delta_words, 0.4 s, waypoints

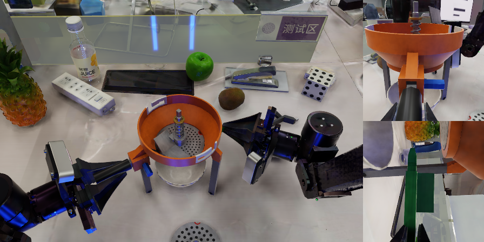R 103 515 418, -92 3 39, 2 -99 11, 9. L -115 477 291, 88 -4 48, 48 1 -88, 20. Camera 604, 0 76 65, 100 0 0

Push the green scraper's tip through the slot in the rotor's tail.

R left 6 up 11 near 1 tipaway 7 tipright 1 close 9 L right 0 tipaway 0 close 20
